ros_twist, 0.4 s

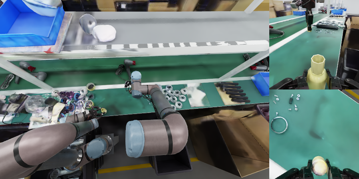R 452 -95 69, -1 0 -100, -57 82 1, 30. L 283 213 69, 33 -80 -50, -93 -38 0, 40. Camera 75 -23 973, 41 -8 -91, -9 -100 4

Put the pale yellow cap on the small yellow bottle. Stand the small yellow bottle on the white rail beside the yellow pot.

right_twist: {linear: {x: 0.000, y: 0.000, z: -0.002}, angular: {x: 0.00, y: 0.00, z: 0.00}}
right_gripper: {position: 0.000}
left_twist: {linear: {x: 0.001, y: 0.001, z: 0.000}, angular: {x: 0.00, y: 0.00, z: 0.00}}
left_gripper: {position: 0.001}
